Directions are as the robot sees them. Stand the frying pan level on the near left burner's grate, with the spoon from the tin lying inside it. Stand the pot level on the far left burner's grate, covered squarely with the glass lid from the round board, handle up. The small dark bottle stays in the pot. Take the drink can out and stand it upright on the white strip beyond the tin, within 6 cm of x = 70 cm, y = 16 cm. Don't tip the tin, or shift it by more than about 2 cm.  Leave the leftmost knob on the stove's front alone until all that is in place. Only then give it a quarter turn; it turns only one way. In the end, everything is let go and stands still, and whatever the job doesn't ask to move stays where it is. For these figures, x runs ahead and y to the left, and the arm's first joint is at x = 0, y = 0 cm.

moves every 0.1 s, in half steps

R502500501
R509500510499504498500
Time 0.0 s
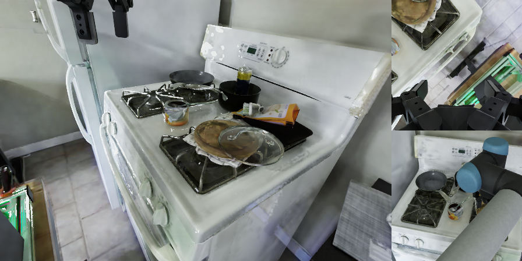C533 R466514333497600498484498401085

R520500519499506496500
R535502533498512494500
R551504549498516492500
R562506567498520488500
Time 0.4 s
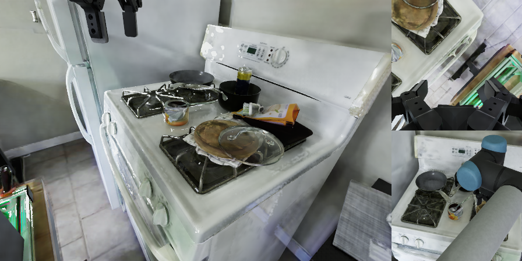C533 R469514336500600498480498402085

R574508586498524486500
R581514607499528484500
R585518629501532481500
R588526651502536480500
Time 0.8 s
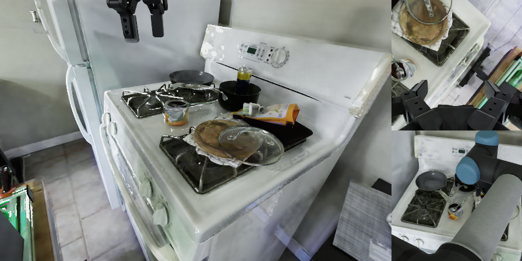C533 R479515348506600497469499405085

R584534673506540479500
R577542692510542478500
R566552712512544478500
R550560727516544478500
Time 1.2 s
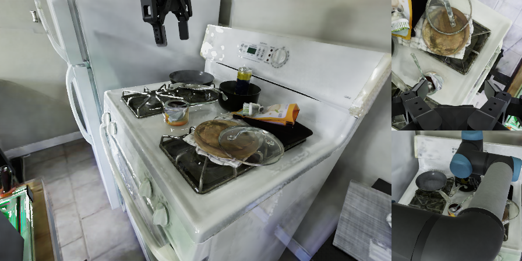C533 R489519370515599499453506412085

R533570739518544478500
R514578747523544480500
R494584750526544482500
R489568691519532486500
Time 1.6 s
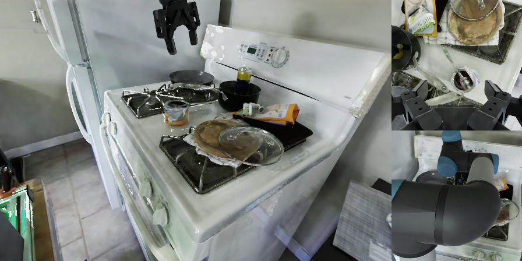C533 R492527398524597504439518423085

R474572690521532487500
R461576687522530489500
R447584696524532491500
R433590700527532492500
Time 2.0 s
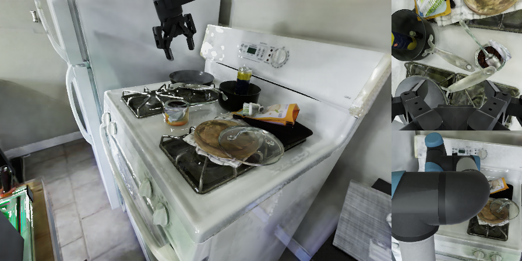C533 R488536421529595509431528434085

R423590693527532494500
R417588676528528496500
R417580655524526497500
R424572630522522497500
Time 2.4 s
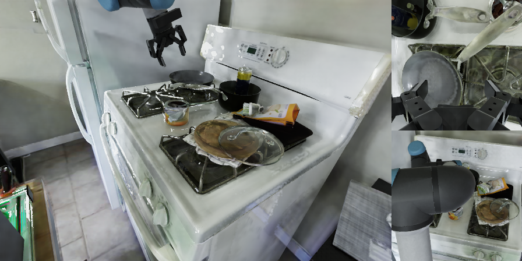C533 R479546443533593516424536446085

R435560601516518499500
R451544573512512498500
R468530545508508500500
R480520525
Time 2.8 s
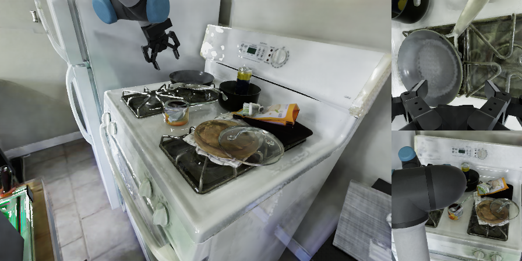C533 R473551453535592520421540453085

R489512512
R494508506
R495506504
R496506501
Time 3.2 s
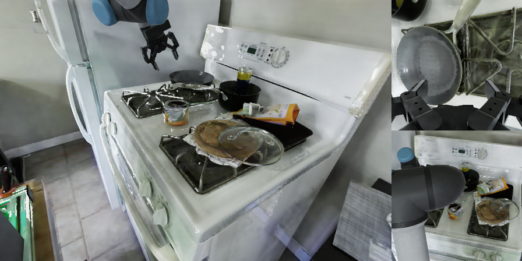C533 R472552454535591521421540455085

R498504501
hold
hold
hold
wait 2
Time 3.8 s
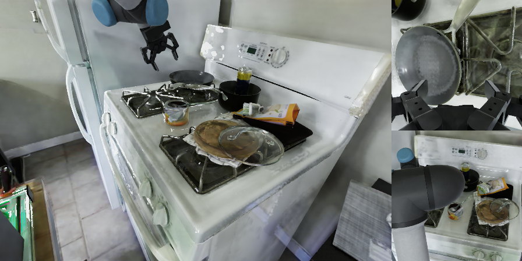C533 R472553454535592520421540454085

R502512501498498501460
R505524503498498501460
R507534504500498500460
R510542505
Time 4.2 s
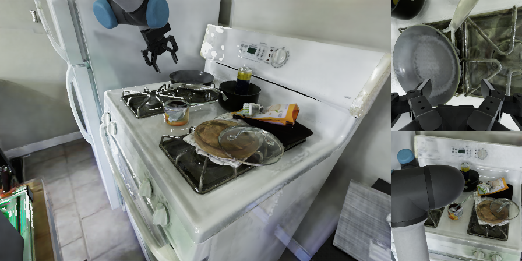C533 R472555455535592520421540454068

R512544505500498500460
R512548505500498500469
R514550504500498500483
R514552504500500500485
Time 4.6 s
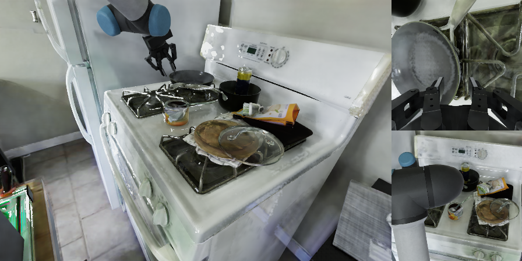C533 R474560456535591521422541453034

R514550504501500502492
R514548504
R513544502
R513540502
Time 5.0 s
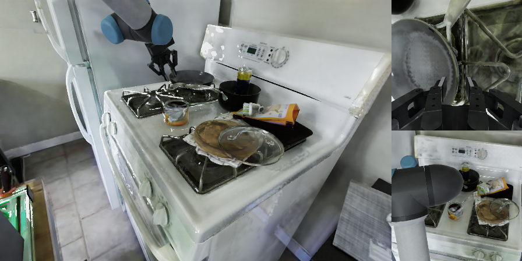C533 R475565457534592521421540453030

R513536502
R511530503
R511528503
R511524503
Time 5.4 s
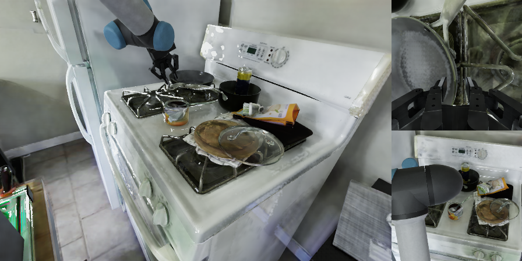C533 R476569457534592521421540453030

R509518503
R509512502
R507506502
R506504500
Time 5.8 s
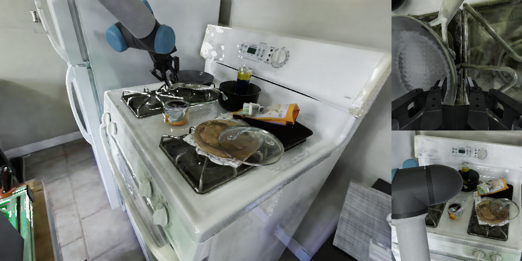C533 R476571457534592521421540453030

R504502501
R504500499500500500470
R502500499500500500470
R502500499500500500470
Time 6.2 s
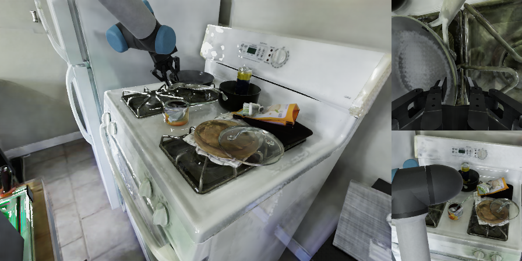C533 R477571457534592521421540453025

hold
R500500500500500500481
R500500500500500500494
R498500501500500500495
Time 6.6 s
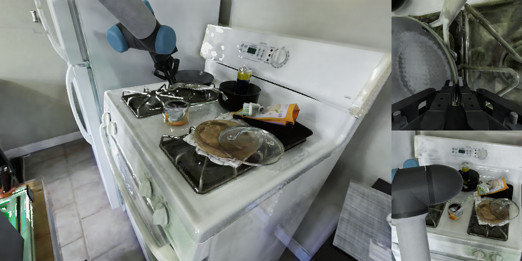C533 R477571457534592521421540453005

R498500501500500500495
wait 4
R498488499
R498476499
R495464497
R495456497
R496460499
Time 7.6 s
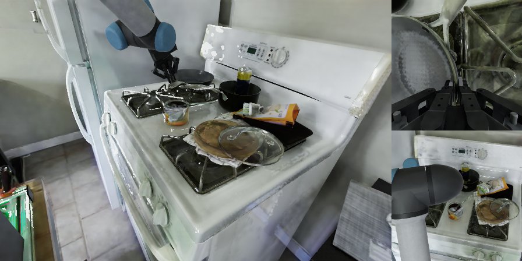C533 R477569457534592520421539453005

R498468501
R499474502
R499480502
R499484502
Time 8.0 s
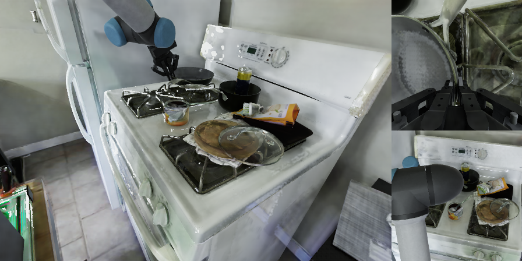C533 R476567457534592520421539453005

R501490502
R501494502
hold
hold
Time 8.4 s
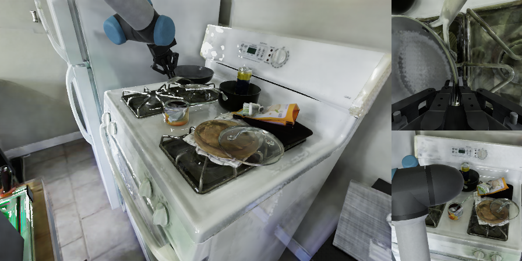C533 R476565457534592521421540453005

hold
R500504500
R500504500
R500504500
R500504500
R500504500
R500504500
R482502489
R434500462
R372498422498502501495
R314496375498504501495
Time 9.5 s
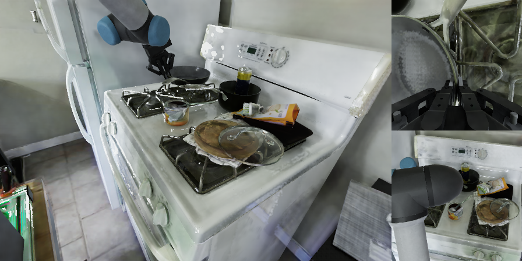C533 R470566453534592520421540453005

R280498339498506501495
R320498362
R334500358498506499495
R373502384
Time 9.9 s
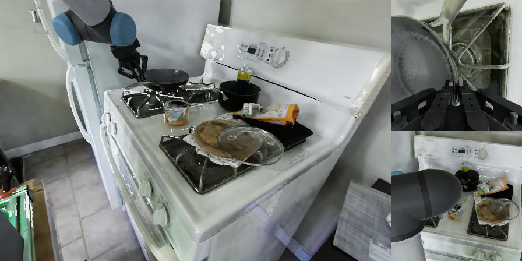C533 R447566437534592519420539455005

R411502414
R443500444
R469500468
R484498482
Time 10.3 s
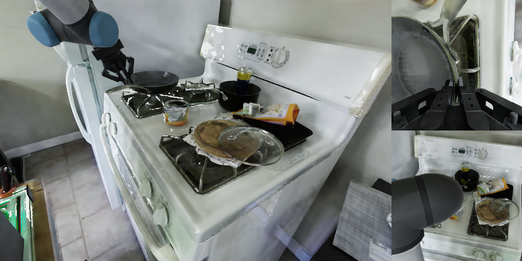C533 R438566429535592518420539455005

R493498490
R496498493
R498498494
hold
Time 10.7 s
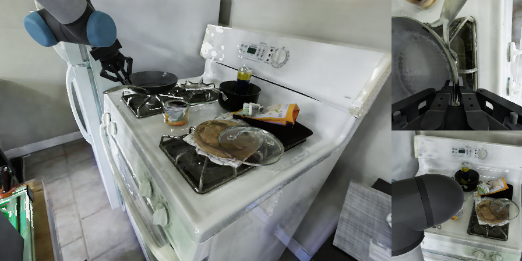C533 R438566428535592518420539455005

hold
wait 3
R501514502
R501526502
R501532502
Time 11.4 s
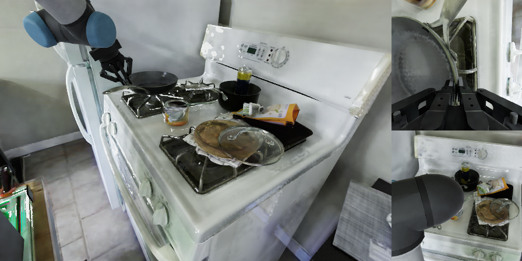C533 R438566428535592518420540455005

R500534500
R500532500
R499526498
R499518498
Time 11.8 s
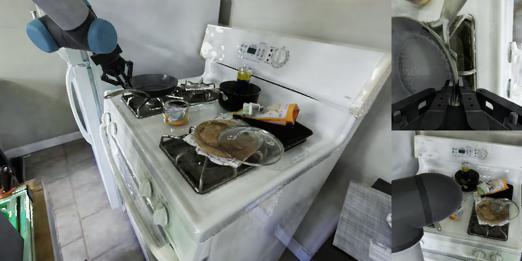C533 R438569428535592518420540455005

R499514498
R499510498
R499508498498500501521
R499508498498500501521
